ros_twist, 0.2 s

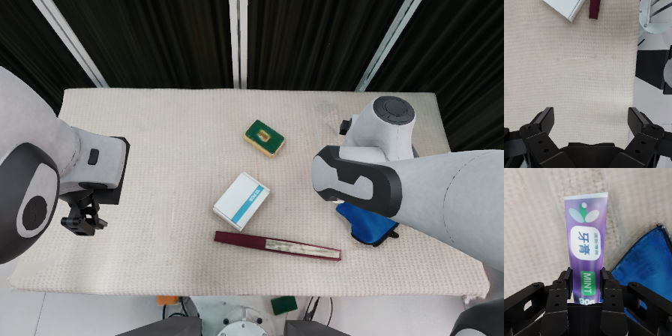R 467 -241 75, -2 -1 -100, -19 -98 1, 29. L 328 256 306, -1 1 -100, -100 0 1, 85. Camera 180 2 848, 37 -1 -93, 3 -100 2

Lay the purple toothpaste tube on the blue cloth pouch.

right_twist: {linear: {x: -0.152, y: -0.188, z: 0.005}, angular: {x: 0.00, y: -0.01, z: 0.60}}
right_gripper: {position: 0.000}
left_twist: {linear: {x: 0.000, y: 0.000, z: 0.000}, angular: {x: 0.00, y: 0.00, z: 0.00}}
left_gripper: {position: 0.085}
